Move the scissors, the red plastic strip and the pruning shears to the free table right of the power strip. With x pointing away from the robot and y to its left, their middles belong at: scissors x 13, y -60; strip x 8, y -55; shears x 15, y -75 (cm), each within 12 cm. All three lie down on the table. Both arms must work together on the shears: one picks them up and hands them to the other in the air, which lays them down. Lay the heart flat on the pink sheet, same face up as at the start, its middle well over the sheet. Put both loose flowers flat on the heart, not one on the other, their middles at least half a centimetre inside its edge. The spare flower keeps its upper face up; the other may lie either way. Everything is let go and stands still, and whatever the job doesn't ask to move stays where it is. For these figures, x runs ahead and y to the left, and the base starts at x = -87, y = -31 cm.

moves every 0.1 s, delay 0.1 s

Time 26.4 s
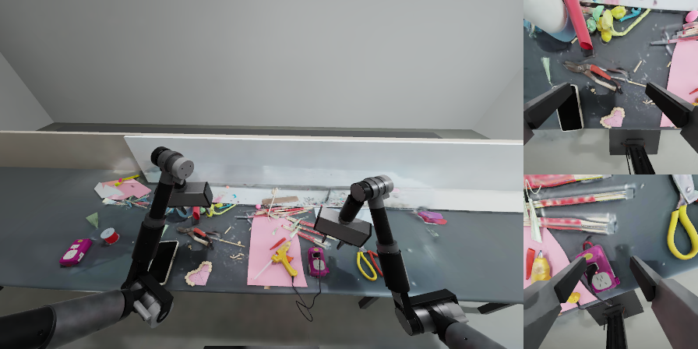C539 R560657338501600507588503452047e594644281 L441636357500598521600500501082e420634294 E500539

R433499508497516502500
R434499508497516502500
R437499508497516501500
R438500508497516501500
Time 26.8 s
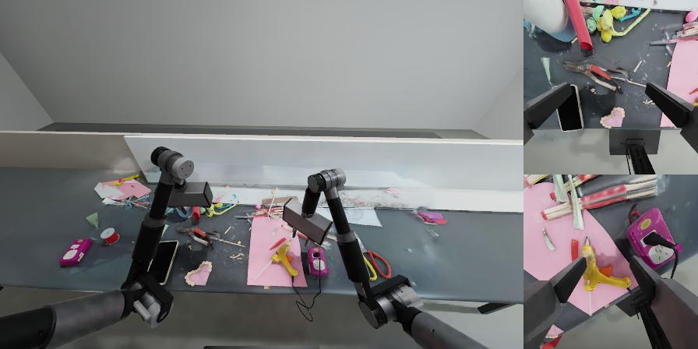C539 R533657342501600502571501430047e573638284 L441636357500598521600500501082e420634294 E500539

R450509506498512502500
R462518504498509501500e488493502
R477525501499505500500e502500503
R489529502
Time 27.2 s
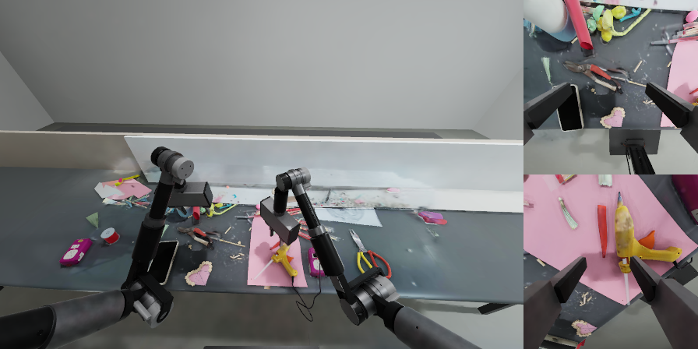C539 R515663345499600501561501421047e562634284 L441636357500598521600500501082e420634294 E500539

R495524500
R498515499
R499506499e509501505
Re509500507
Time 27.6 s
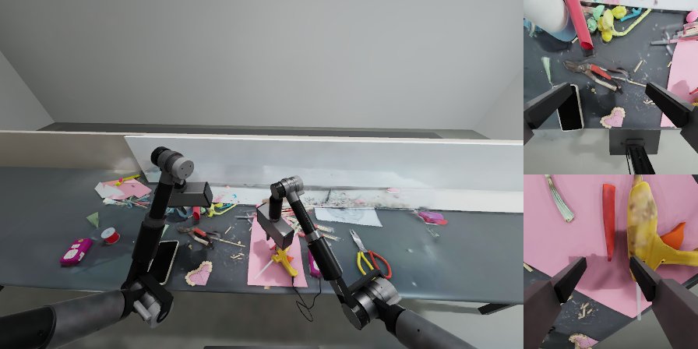C539 R513670345499600501560501420047e563635283 L441636357500598521600500501082e420634294 E500539

R502500501
hold
hold
hold
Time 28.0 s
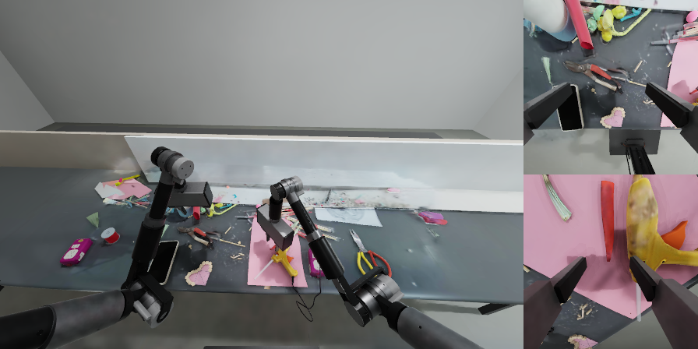C539 R513671345499600500561501420047e565635284 L441636357500598521600500501082e420634294 E500539

hold
R501502501500500500473
R501504501500500500473
R501504501500500500492
R501504501e511500507
